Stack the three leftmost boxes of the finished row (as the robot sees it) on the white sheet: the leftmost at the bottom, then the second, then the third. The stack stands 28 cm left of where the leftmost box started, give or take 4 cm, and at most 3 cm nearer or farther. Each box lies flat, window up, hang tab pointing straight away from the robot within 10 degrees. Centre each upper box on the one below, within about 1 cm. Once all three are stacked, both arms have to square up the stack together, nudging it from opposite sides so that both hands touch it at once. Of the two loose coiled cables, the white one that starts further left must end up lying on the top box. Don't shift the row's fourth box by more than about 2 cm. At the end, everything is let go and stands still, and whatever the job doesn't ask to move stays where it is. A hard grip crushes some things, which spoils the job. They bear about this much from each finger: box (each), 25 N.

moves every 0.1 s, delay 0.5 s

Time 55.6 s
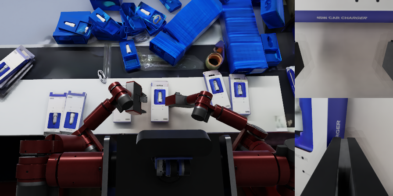C572 R523820338453588511588547504000e609768290 L489818338541591500499500400078e421772286

R498500500 L501501500
R498500500 L502502500
R498501500 L502502499
R498501500 L501501499
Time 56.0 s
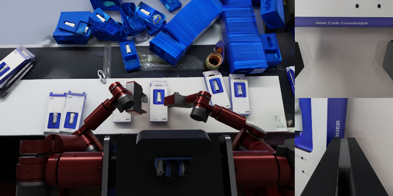C572 R521820338453588511588547504000e608768290 L489819338541591500499500400078e421772286

L502502500
R499500499 L502502500
R498500499 L501502500
L501501500
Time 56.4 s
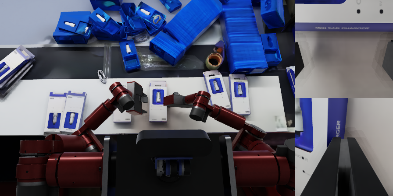C572 R520820338453588511588547504000e608768291 L490819338541591500499500400078e421772286

hold
hold
hold
hold
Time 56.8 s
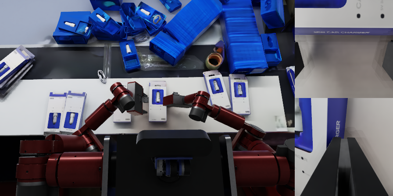C572 R520820338453588511588547504000e607768291 L490820338541591500499500400078e422772286

L502500501500501500500
L504500503
L504500502
L503500501
L503500500
L502499500
R500498500 L502498500
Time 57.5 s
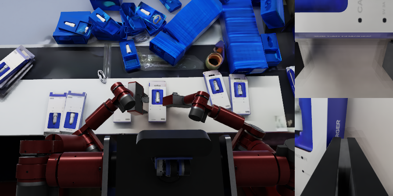C572 R520820338453588511588547504000e607768291 L491820338541591500499500400078e422772287

R499497500 L501497500
R499494500 L501495500
R499492500 L501492500
R496490501 L498489500
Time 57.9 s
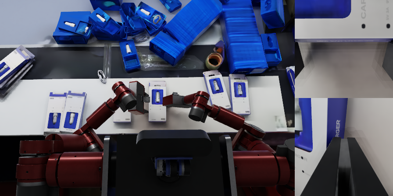C572 R520820338453588511588547504000e607768291 L492820339541591500498500400078e423771287

R493488500 L495488500
R491486500 L494488500
R491486501 L494488500
R492487501 L494488501
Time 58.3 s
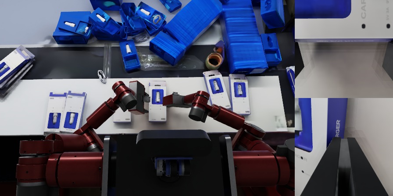C572 R520819338454588511589546504000e607768291 L492819339541591500498500400078e423771288

R492487500 L494488501
R494490500 L496492500
R496495500 L499497500
R498498500
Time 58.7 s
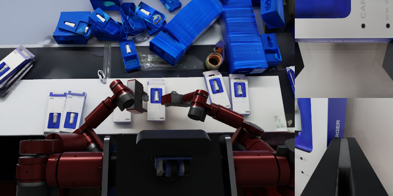C572 R518814338454588511589546504000e605766293 L490814339541591500499500400078e423771288

hold
hold
R493499500 L495500500
R487499500 L489500500
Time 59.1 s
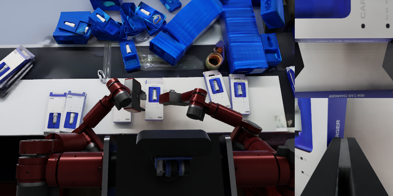C572 R515810338454588511589546504000e603765295 L488810339541591500498500400078e422771289

R485499500 L486500500
R485499500 L486500500
R485499499 L487500499
R485499499 L487500499
R488499500 L490500500
R488499500 L490500500
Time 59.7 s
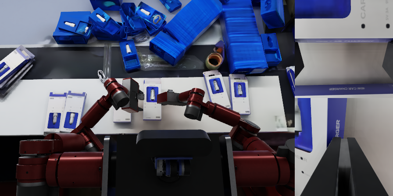C572 R512810338454588511589546504000e600764295 L484810339541591500499500400078e420771288

R486499500 L488500499
R485499499 L487501499
R485499499500499500500 L487501500500500500500
R485498500 L486500500
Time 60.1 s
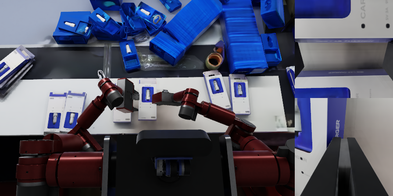C572 R506810338454588511589546504000e595763296 L479810339541591500499500400078e416772287

R485498500 L486500499
R488499499 L490500499
R488499499 L491500500
R486499500 L488500500
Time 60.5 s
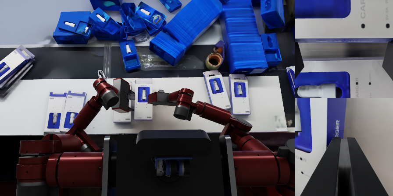C572 R501810338454588511589546504000e591761297 L473810339541591500499500400078e413773287

R485498500 L487500500500499500500
R485498499 L487500499
R485499499 L487500499
R485499499 L486500500
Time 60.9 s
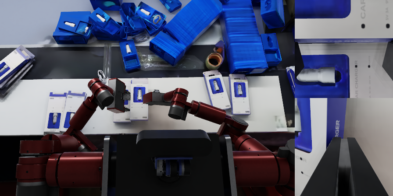C572 R496810338454588510589546505000e586759297 L468810339541591500499500400078e410774286

R488499499 L490500500
R488499499501499501500 L490500500
R486498499e492490506 L488500499
R485498499e490487507 L487500499
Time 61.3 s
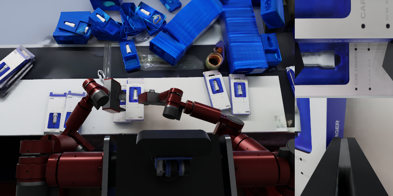C572 R490810338454588511589546505000e581756297 L462810339540591500500500400078e406774284

R486499501 L487500500
R485499500 L486500500e497501496
R485498499 L486500500e498501496
R489498499 L491500500
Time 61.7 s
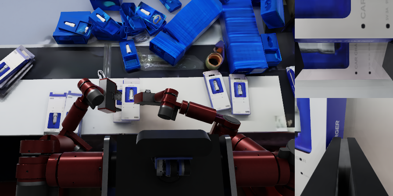C572 R485810338453588511588546505000e576754297 L457810338540591500500500400078e403774284

R489500499e490488503 L492502500
R487502499e487486502 L490503499
R491502501 L492503499
R493502499 L495503500
